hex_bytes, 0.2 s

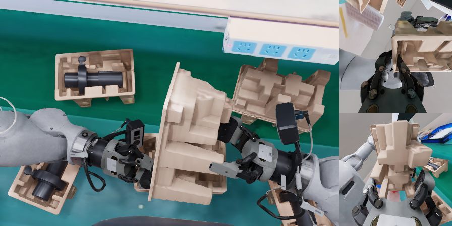R 77 633 152, -94 -12 32, 19 57 80, 109. L -21 721 111, 94 -8 -33, 13 -82 56, 10. Camera 1042, 0 95 31, 100 0 0

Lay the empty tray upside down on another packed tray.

800800800800800800285800800800800800800F12
